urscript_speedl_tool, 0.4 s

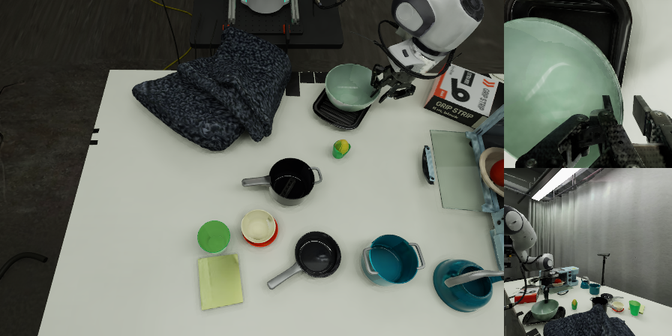R 386 767 634, -21 97 11, 86 23 -45, 26. Camera 840, 1 89 45, 100 -1 0

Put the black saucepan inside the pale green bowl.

speedl(in_tool([-0.081, -0.033, -0.103, -0.04, -0.07, -0.30]), a=5)
rq_move(178)
